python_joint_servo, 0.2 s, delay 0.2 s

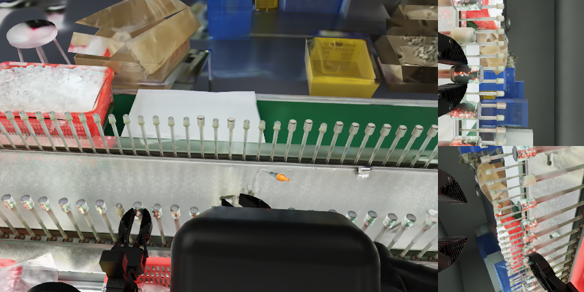R joints -33 -55 70 -140 106 -6 43, 382 23 390, 71 60 -36, -51 80 32, 44. L joints 22 21 -11 -90 15 -30 11, 431 274 235, 100 -1 -1, -1 -100 0, 25. Camera -48 37 1063, 67 3 -75, 5 -100 0
right.servo_j([-0.584, -0.965, 1.219, -2.450, 1.856, -0.109, 0.756])
right.gripper.move(0.044)
left.servo_j([0.389, 0.360, -0.184, -1.571, 0.258, -0.524, 0.196])
left.gripper.move(0.025)

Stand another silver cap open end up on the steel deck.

left.servo_j([0.475, 0.453, -0.166, -1.829, 0.296, -0.379, 0.272])
left.gripper.move(0.016)
